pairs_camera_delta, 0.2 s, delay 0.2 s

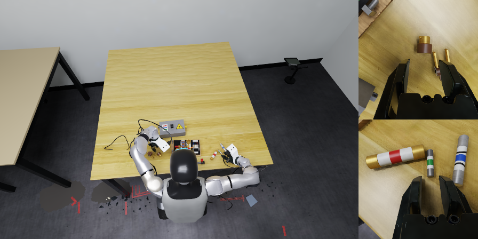R 287 227 1231, -52 -14 84, 74 -56 36, 21. L -136 192 1206, 9 70 71, -69 56 -46, 38. Camera 1181, -1 -53 -85

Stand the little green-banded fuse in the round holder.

R: position x=-5 y=-4 z=+8 rotation rx=+0.4 ry=+0.2 rz=-0.4 grip=-1 | L: position x=+0 y=+0 z=+0 rotation rx=+0.0 ry=+0.1 rz=+0.0 grip=+1
